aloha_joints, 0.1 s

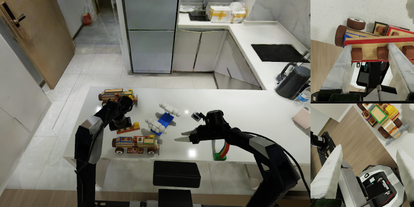R joints 23 102 -65 10 46 0, 312 -64 243, 14 85 -50, 70 -45 -56, 70. L joints -19 117 -105 63 10 -34, 376 243 197, 23 8 -97, 29 -96 0, 45. Camera -76 50 957, 64 2 -77, 4 -100 1
[-0.332, 2.043, -1.826, 1.101, 0.175, -0.599, 0.45, 0.396, 1.780, -1.132, 0.167, 0.800, -0.002, 0.71]

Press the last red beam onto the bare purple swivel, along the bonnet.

[-0.461, 1.905, -1.742, 1.142, 0.178, -0.600, 0.00, 0.396, 1.780, -1.132, 0.167, 0.800, -0.002, 0.72]
